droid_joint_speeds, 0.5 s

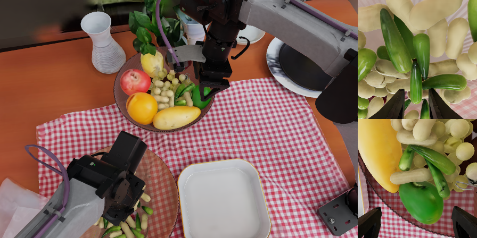R joints 21 135 135 -90 -20 -47, 400 -182 145, -13 32 -94, 91 -34 -24, 69. L joints -50 122 89 -57 1 -82, 254 93 41, 0 -1 -100, 53 -85 1, 23. Camera 117 25 698, 38 -19 -91, -45 -89 0

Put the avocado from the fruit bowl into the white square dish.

[0.00, 0.00, -0.01, 0.01, 0.00, 0.00, 0.24, 0.00, 0.01, 0.01, -0.01, 0.00, 0.00, 0.81]
